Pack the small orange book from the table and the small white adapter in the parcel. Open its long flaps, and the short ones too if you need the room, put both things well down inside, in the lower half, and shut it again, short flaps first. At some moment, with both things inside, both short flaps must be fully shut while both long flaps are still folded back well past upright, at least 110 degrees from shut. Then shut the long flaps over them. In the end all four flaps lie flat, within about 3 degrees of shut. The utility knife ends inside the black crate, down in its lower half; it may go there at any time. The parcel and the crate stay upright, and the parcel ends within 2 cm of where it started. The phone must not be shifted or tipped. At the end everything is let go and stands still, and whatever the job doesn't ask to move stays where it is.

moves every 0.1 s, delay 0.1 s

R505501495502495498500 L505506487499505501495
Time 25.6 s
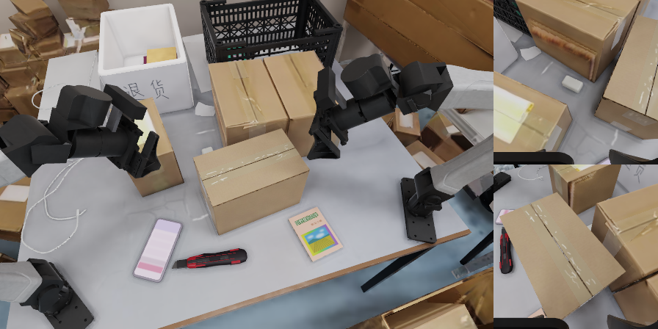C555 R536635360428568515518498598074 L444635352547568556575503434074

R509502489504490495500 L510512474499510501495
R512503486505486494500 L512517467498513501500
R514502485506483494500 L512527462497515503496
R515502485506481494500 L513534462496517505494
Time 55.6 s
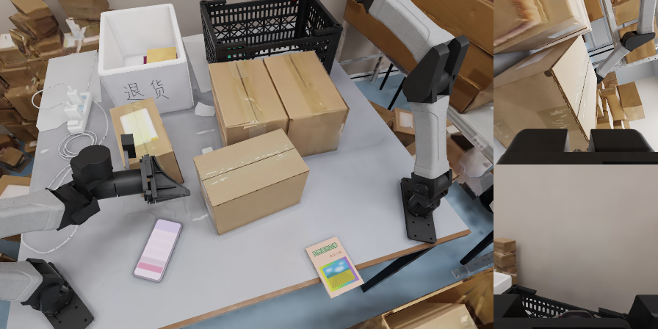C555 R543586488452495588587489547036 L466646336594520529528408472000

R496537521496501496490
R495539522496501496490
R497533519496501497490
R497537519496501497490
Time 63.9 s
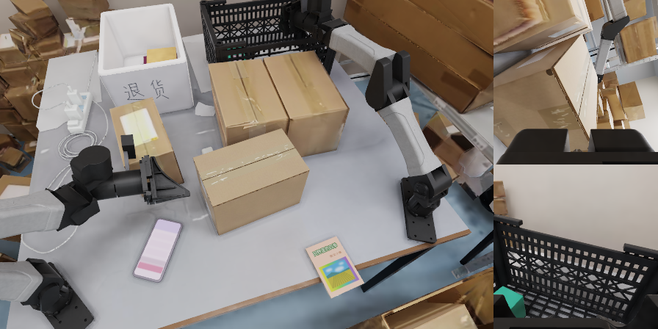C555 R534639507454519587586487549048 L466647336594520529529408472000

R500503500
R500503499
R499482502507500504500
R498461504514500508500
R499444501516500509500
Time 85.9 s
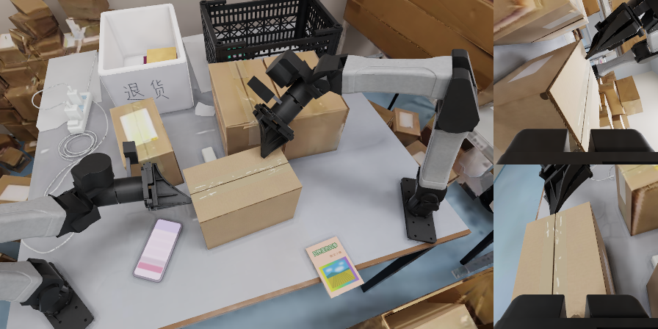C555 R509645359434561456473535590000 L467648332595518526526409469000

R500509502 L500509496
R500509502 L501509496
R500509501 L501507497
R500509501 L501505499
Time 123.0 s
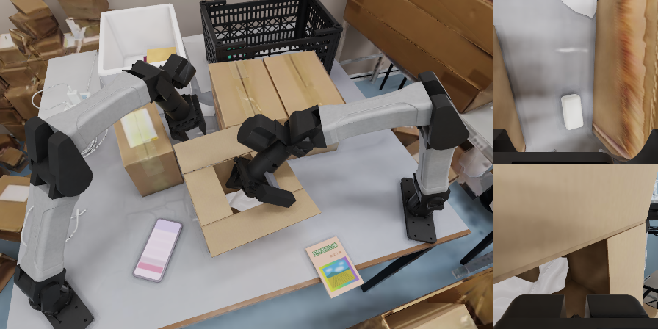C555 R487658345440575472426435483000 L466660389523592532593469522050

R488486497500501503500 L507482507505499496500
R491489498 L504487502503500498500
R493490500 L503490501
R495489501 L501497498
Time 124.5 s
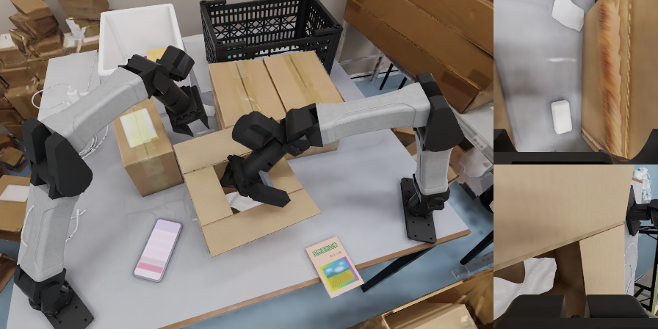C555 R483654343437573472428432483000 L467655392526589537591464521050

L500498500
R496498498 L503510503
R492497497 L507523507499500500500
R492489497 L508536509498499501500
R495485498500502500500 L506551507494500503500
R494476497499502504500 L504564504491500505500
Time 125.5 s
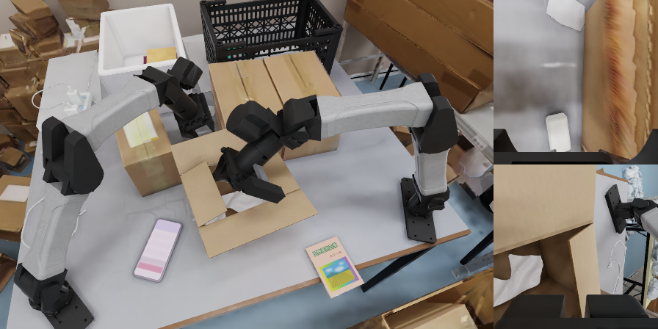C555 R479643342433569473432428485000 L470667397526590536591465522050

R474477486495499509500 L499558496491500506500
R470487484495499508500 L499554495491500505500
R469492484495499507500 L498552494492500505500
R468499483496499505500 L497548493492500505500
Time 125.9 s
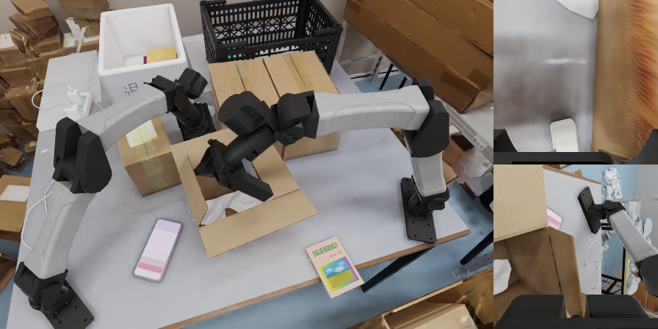C555 R470634339426561471440421488000 L470676397523592532592469523050

R467504483497499503500 L497546492492500505500
R468512484 L496543491492500505500
R472519485 L496539492492500504500
R483517491 L497536492493500504500
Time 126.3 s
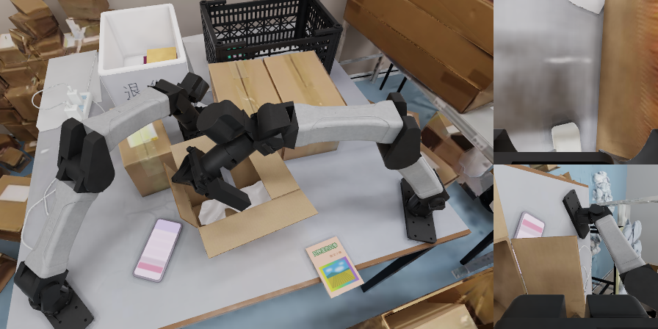C555 R457635333423556469444418490000 L470680397522593531593470524050

R492512495 L497534492493500504500
R498505499 L497534492494500504500
L497533493494500504500
R509495505 L497529493494500503500
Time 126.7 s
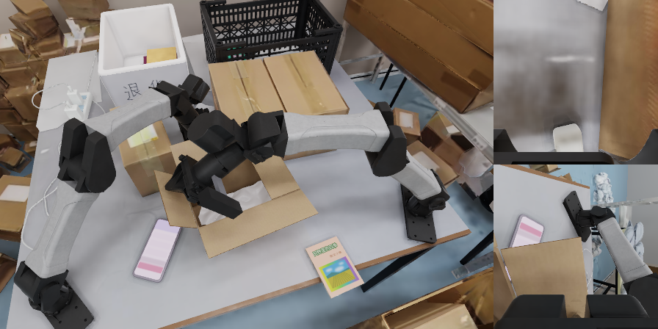C555 R455638331424557469443418490000 L470682397521593529593472524050

R518492509 L498519495496500502500
R524488511 L499508497
R519479508
R517469510499500504500 L501498500
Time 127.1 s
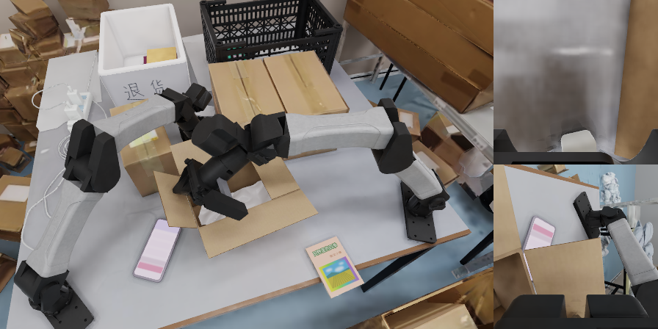C555 R460641332427561469439421490000 L469689395518595525594476525050

R517470512499500504500
R517475512499500503500 L501498500
R516480511 L501498500
R515483509
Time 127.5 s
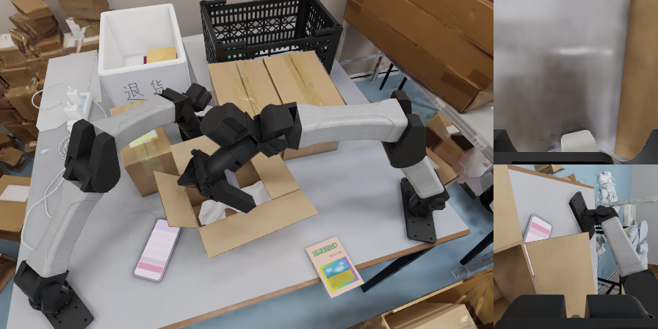C555 R463636334425559470441420490000 L469689395518595525594476525050

R514483507
R513482507499499503500
R513481507499498503500
R512481507499498503500
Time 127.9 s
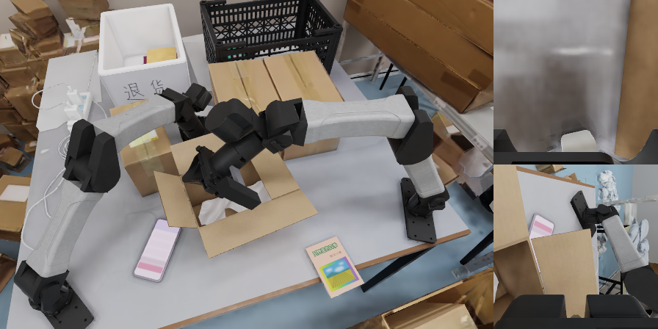C555 R465635335426560470440420491000 L469689395518595525594476525050

R510483506500498503500
R509486505500498502500
R509488504
R508489503
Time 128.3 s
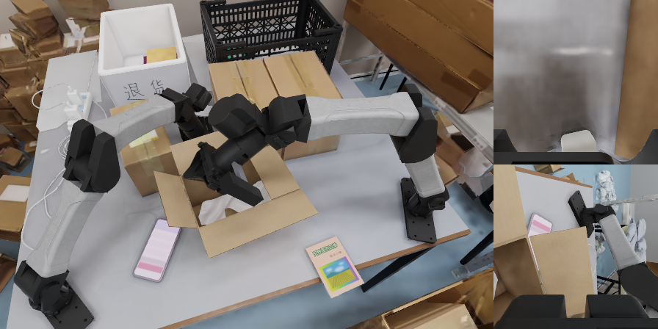C555 R466633336425559470441420491000 L469689395518595525594476525050

R508489503
R508489503
R507489503
R504492502
R502498501
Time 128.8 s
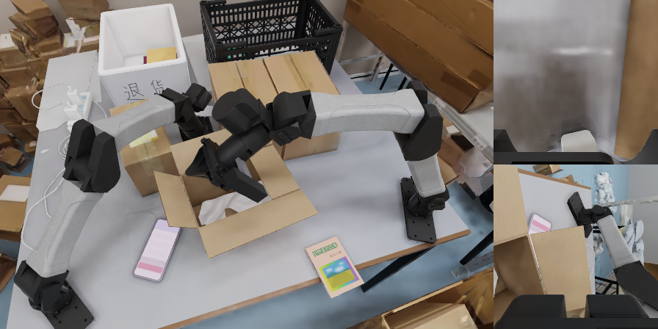C555 R467630336424558469442419490000 L469689395518595525594476525050

R501503499
R500505500
R499503500
hold
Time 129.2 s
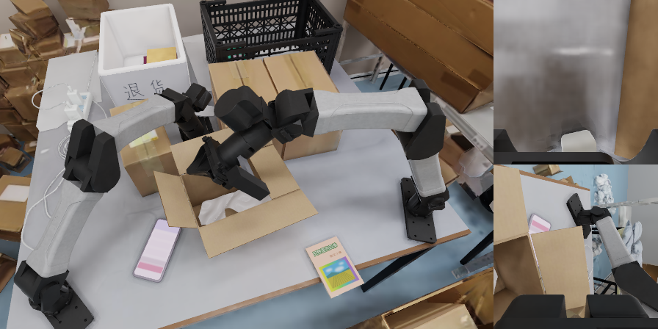C555 R468630336425557468442419490000 L469689395518595525594476526050

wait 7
R509498505495507498500 L500500500500500500465
R519495510490513495500 L500500500500500500465
R529491515485518493500 L500500499500500500478
R533481519483521494500 L500500500500500500479
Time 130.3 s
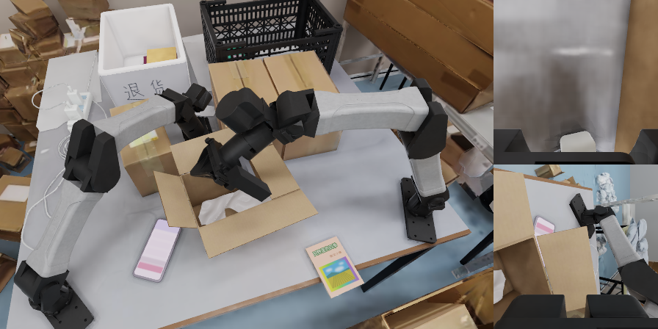C555 R471632337426559469438421496000 L469689395518595525593475526037

R535477521483523495500 L500500500500500500479
R535479521483524495500 L500500500500500500479
R536485520482525494500 L500494500501500500490
R536489520482525493500 L501487501502500499490
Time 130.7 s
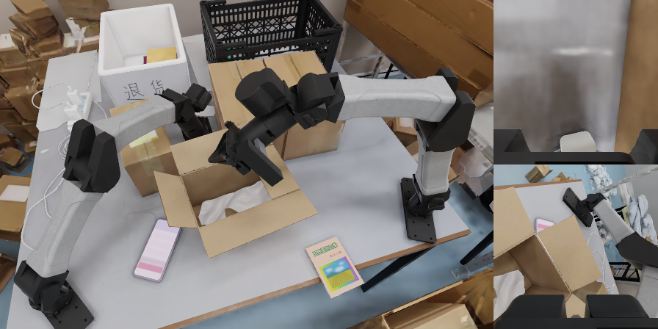C555 R481625342424559474436426521000 L469689395518595525593475526037

R536491520482526494500 L501476502504500498490
R536490520482526495500 L502466503505500497490
R537491519482526495500 L502453503507500495490
R537491519482525495500 L502442504509500494490
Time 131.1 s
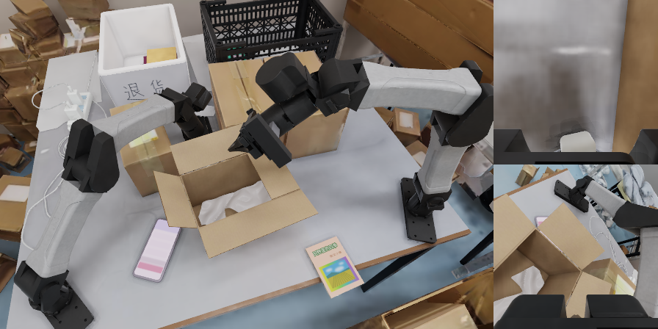C555 R491623347423561481438437547000 L470687395519595526593474525037

R535493517482525496500 L500437501509500494490
R534494516483524496500 L497437498508500495490
R526497511487519497500 L496452496506500496490
R525498510487518498500 L495455494505500497490
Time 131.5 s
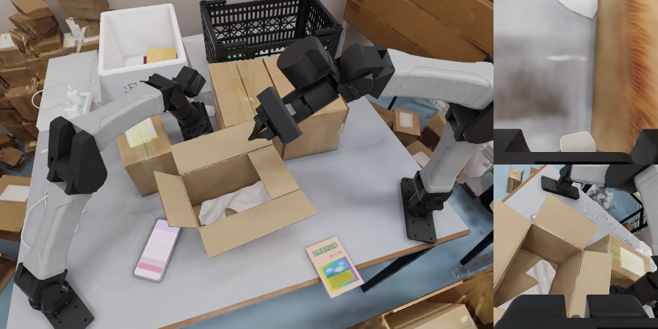C555 R502620352423563488448449569000 L470671395524591533592468523037

R526500510487519497500 L492455490504500498490
R524499510489518497500 L492458490503500498490
R524498510489518498500 L494451493506500496490
R525498510488518498500 L495446494508500495490
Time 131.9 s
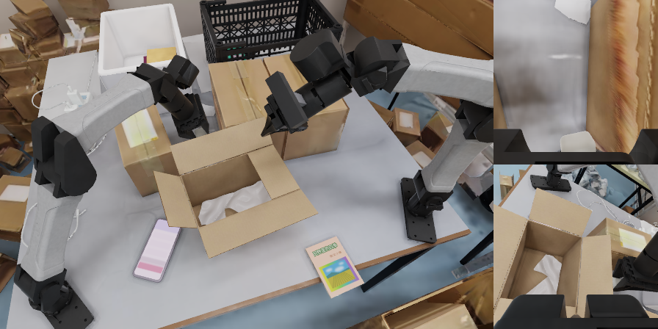C555 R509620354424564492458459581000 L468661392525590535591466523037

R525500509489518498500 L495448495509500494490
R527500509487520498500 L497459497507500495490
R531501508486522498500 L498474498504500497490
R534502509485525497500 L499488500
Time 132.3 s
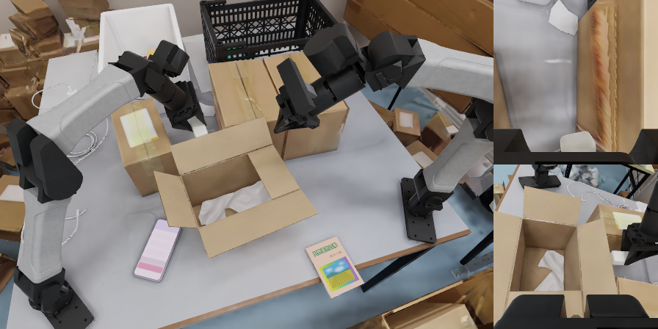C555 R516619356425566497471470591000 L467649390529587541590461520037

R533501508485526498500 L499492501
R522501506489520499500 L499492501
R520502505489519499500 L499492501
R519504505490518499500 L500492502
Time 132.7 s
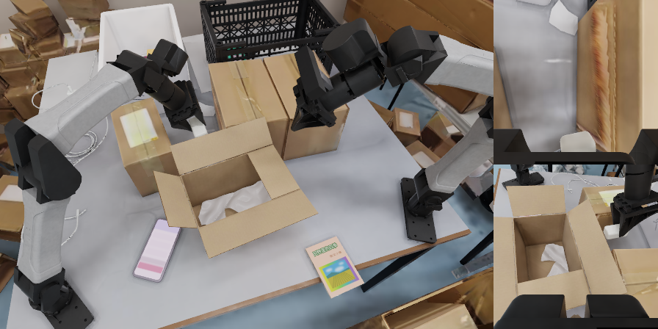C555 R525619358426567504491484598000 L467648390528587540590461520037

R521505505490517498500 L500492503
R515502504493514499500 L500492503
R513501503494512500500 L501495502
R511502503495512500500
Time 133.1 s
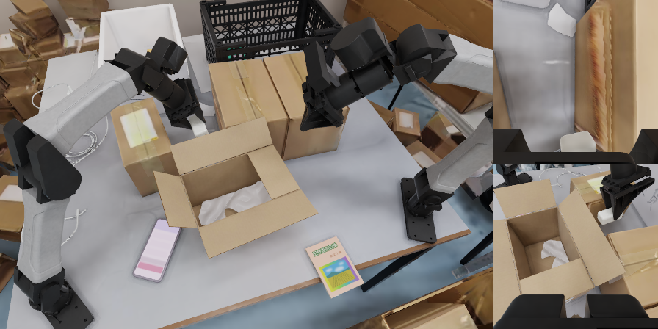C555 R530620359428569507502491600000 L467647390529586542590460520037

R512503503495512499500
R512503504495512500500
R512503504495511500500
R513502504495511500500
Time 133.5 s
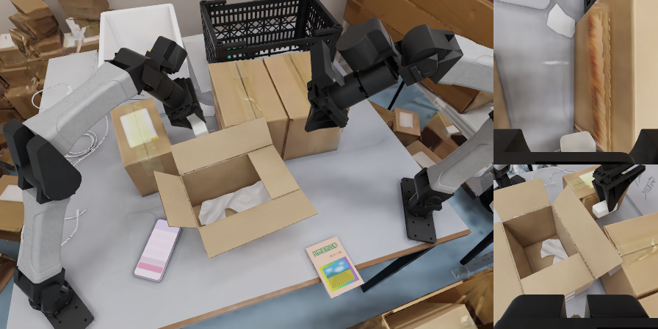C555 R533620359429570510510496599000 L467646391529586542589460520037

R509501503497509500500
R506502503498507500500
R504502503499505499500
R503503503499504499500
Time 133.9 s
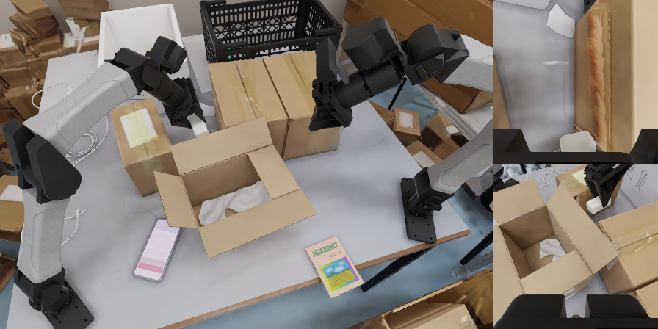C555 R535620359430570512515499599000 L467646391529586542589460520037

R503502503500504500500
R502501503500503500500
R502501502
hold
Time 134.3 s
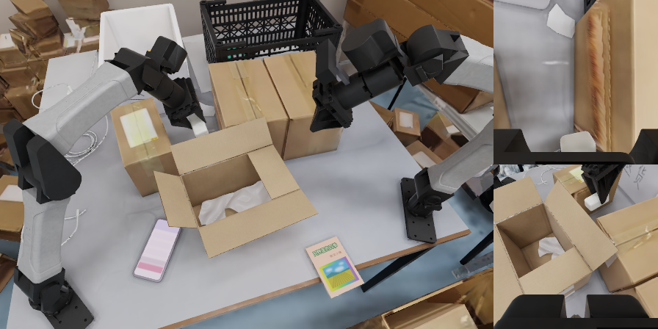C555 R535621359431571513517499598000 L467646391529586542589460520037

hold
hold
hold
hold
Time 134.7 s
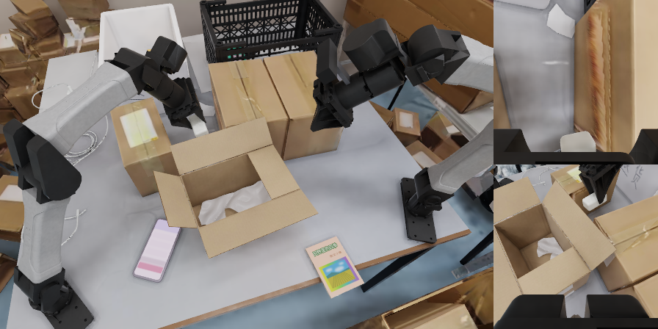C555 R536621360431571513519499598000 L467646391529586542589460520037

hold
L493479502508503501490
L486459503515506502490
L485442499521511503490
L486432496525513504490
L493437490525516505490
L498448486523517507490
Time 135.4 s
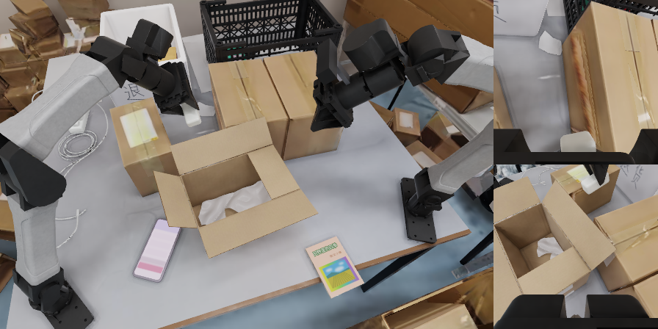C555 R536621360431571513519499598000 L463627389534576556591458501037

L509462477520519508490
L514470472518521508490
L517481468515521509490
L518492466512521510490
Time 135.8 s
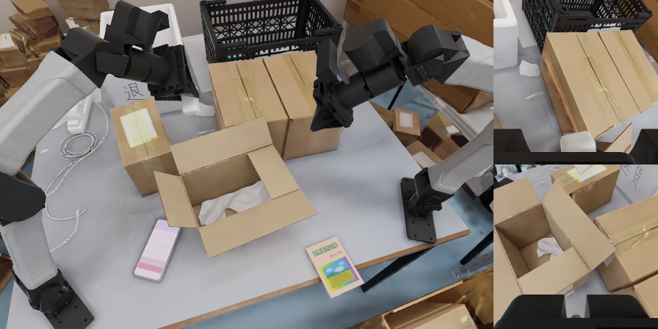C555 R535621360431571514519499598000 L468614382543565563590463477037

L513502476508516509490
L513509475506516510490
L516512471505518510490
L512511476504515509490
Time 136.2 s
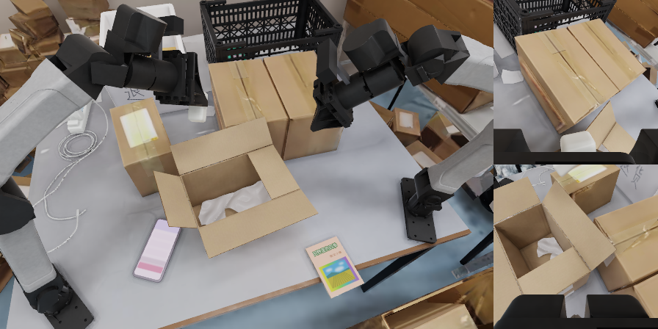C555 R535621360431571514519499598000 L475611372550563560586471457037

L515513472503517509490
L515517469502519510490
L510517475501516509490
L511523472499518511490
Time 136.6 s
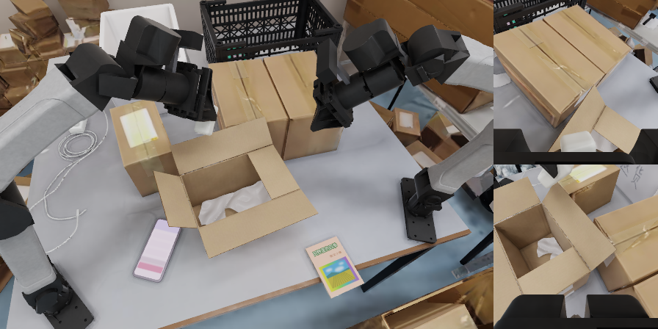C555 R535621360431571514519499598000 L481613363555564554580479443037

L511528470499520513490
L512534469498523515490
L515539469498525516490
L511536480498519513490
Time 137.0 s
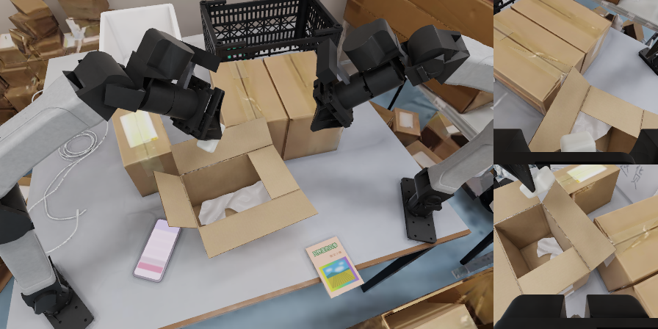C555 R535621360431571514519499598000 L484617353557570543569487429037

L512537485499517512490
L511537486499517512490
L510539485498517513490
L508537488497513512490
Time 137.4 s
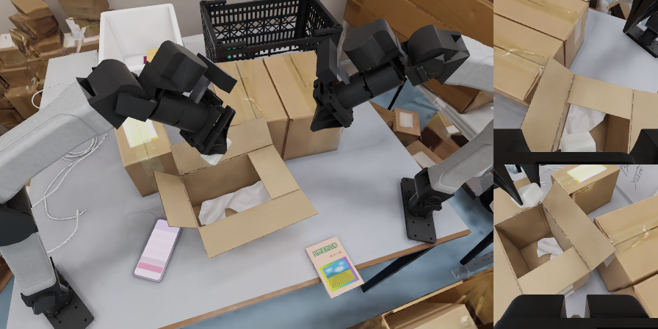C555 R535621360431571514519499598000 L487621348558573535558493419037

L508533491498512510490
L508528492499510508490
L508526491499510507490
L508527491499510507490
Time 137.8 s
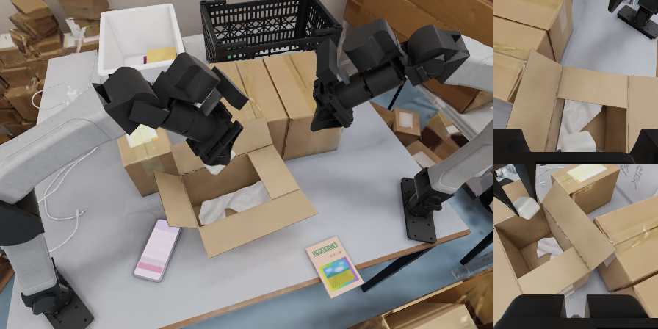C555 R535621360431571514519499598000 L489625344557577530550497413037

L507528492498509508490
L506530493498509508490
L507530493498509508490
L506527493498508507490
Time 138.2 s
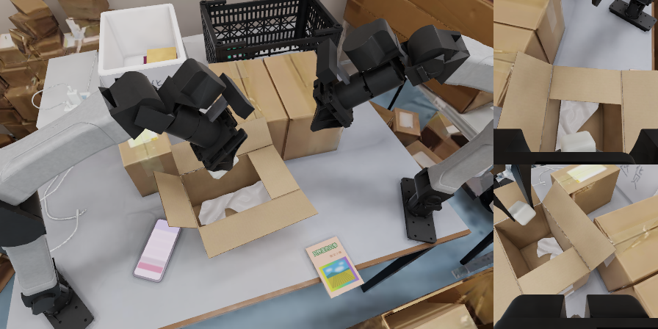C555 R535621360431571514519499598000 L490627342557578527544499410037

L504525495498506506490
L503524497497504506490
L502524498497503506490
L502524498497503506490
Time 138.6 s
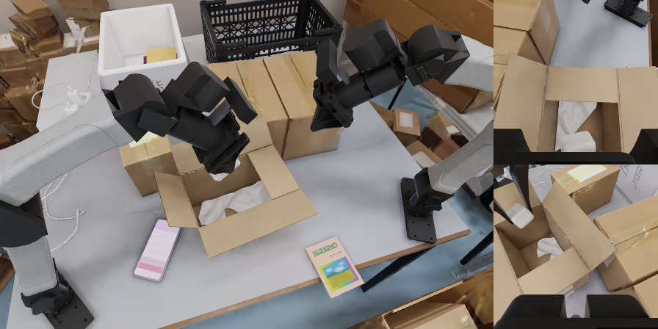C555 R535621360431571514519499598000 L491628341557578526541500409037

L502523498497503505490
L501520498497503505490
L501514498498502503490
L501506498
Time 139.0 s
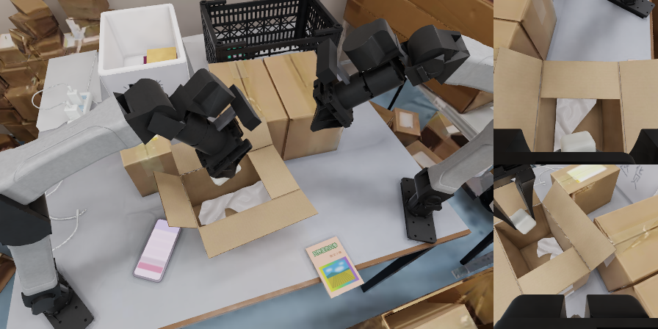C555 R535621360431571514519499598000 L491633341554581523539500408037

L500501499
hold
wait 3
L501514501
L501529501
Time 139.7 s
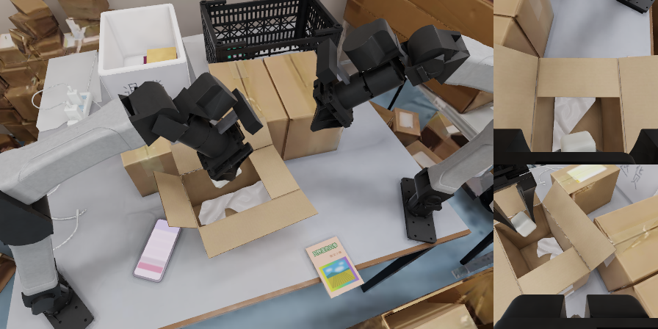C555 R535621360431571514519499598000 L493635341554581522538500408037

L497530499
L495525498
L499519500502500497490
L498515499502500497490
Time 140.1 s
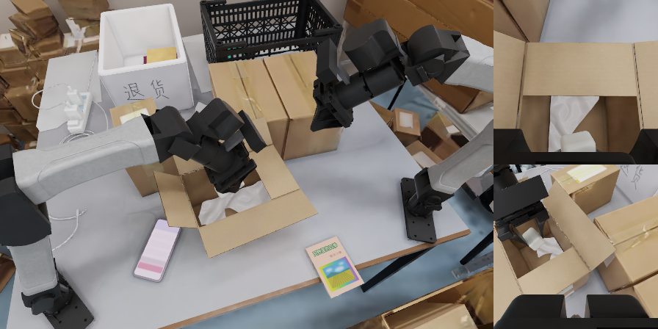C555 R535621360431571514519499598000 L493652341552583521538499408037

L497518499
L499520500502499497490
L499516500
L498519499
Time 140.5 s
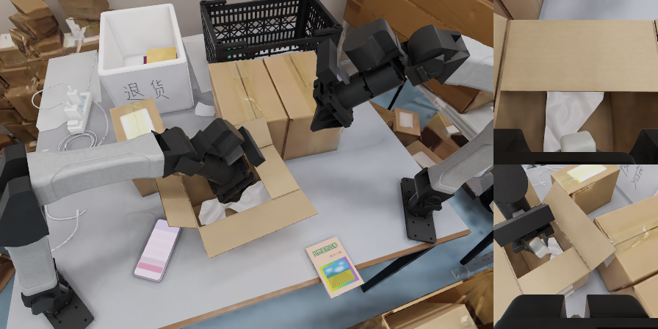C555 R535621360431571514519499598000 L493662341552583521538499408037

L500519500
L499515500
L499516500
L501515501
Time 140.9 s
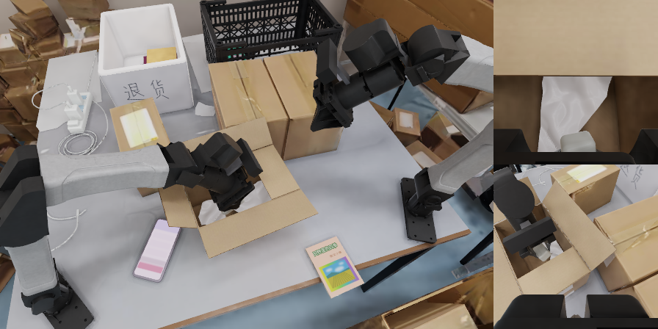C555 R535621360431571514519499598000 L493670341553582522538500408037

L501517500
L499516499
L499516500
L499516500
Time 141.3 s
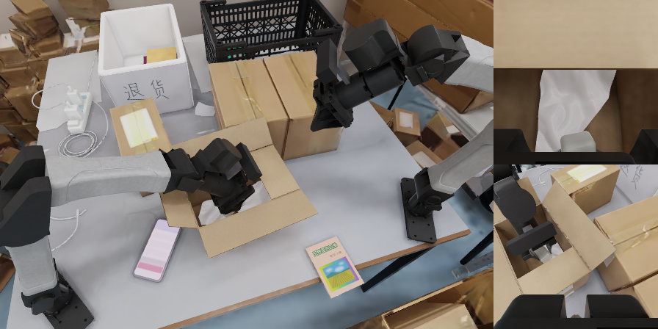C555 R535621360431571514519499598000 L494674341555581522538500408037

L499515500
L499515500
L499514500
L499513500
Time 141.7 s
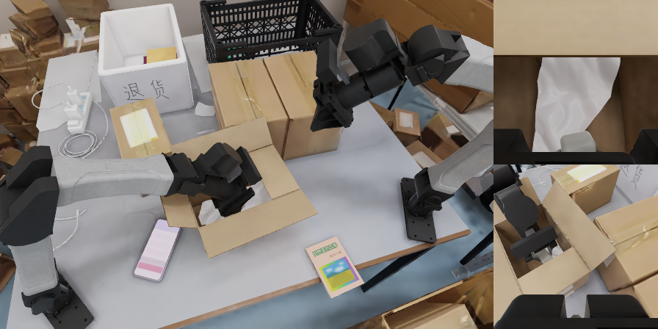C555 R535621360431571514519499598000 L494677342555581522538500408037

L499513500
L499510500
L499507500
L499505500
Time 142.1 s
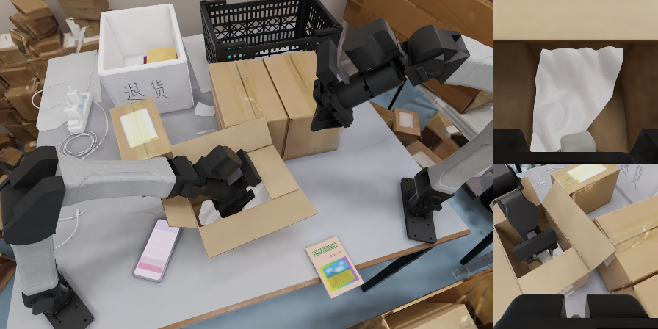C555 R535621360431571514519499598000 L494680341554581522538500408037

L500504501
L500504501
L500504501
L500503501
hold
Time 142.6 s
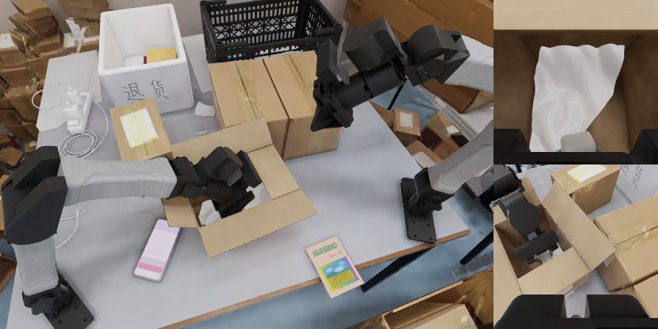C555 R535621360431571514519499598000 L494681341554581522538500408037

hold
hold
L501499500500500500514
L501499500500500500510
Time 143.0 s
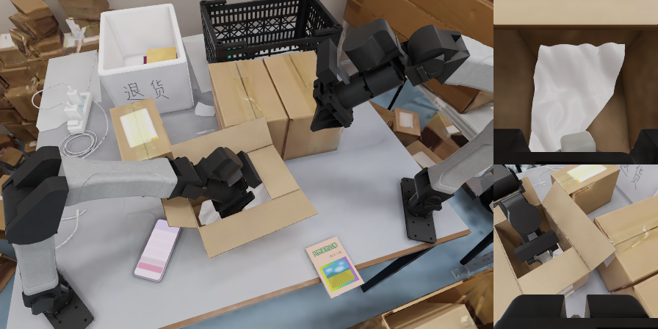C555 R535621360431571514519499598000 L494681341554582522538500407037

L501499500500500500509
L501499501500500500495
hold
hold
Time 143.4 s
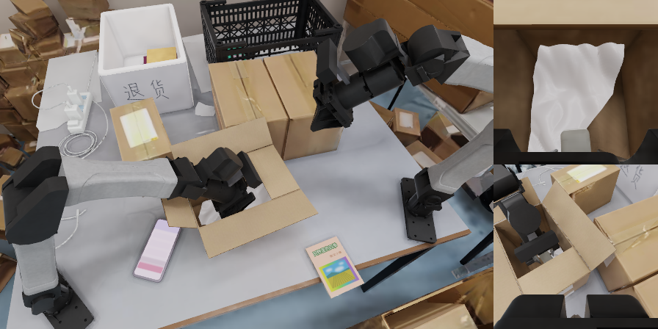C555 R535621360431571514519499598000 L494681341554582522538500407046

hold
L501498501
L501498501
L501498501
L500485501
L499474500
L500459501
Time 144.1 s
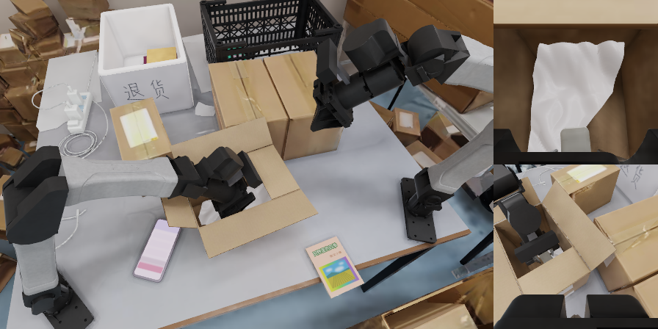C555 R535621360431571514519499598000 L493681341552583521538499407046

L501446501502500496500
L502432501503500495500
L502420502504500493500
L503412503504500492500
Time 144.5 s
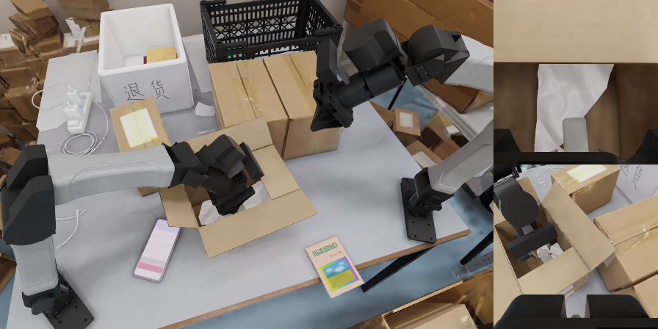C555 R535621360431571514519499598000 L491670340548586518538499407046

L501411502504500492500
L500413500504500492500
L499416500504500493500
L511436491508504492500
